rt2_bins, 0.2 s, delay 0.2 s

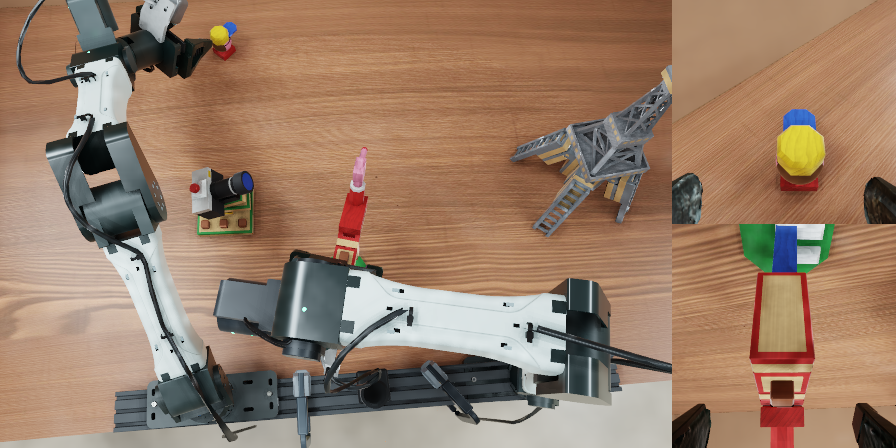R 153 42 190, 48 -17 -86, 28 96 -3, 68. L 625 275 99, 64 -59 -49, -69 -72 -4, 68. Camera -4 50 883, 31 -1 -95, -7 -100 -1

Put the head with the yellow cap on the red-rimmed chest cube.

0 128 128 128 128 128 128 73 125 128 125 127 130 128 75
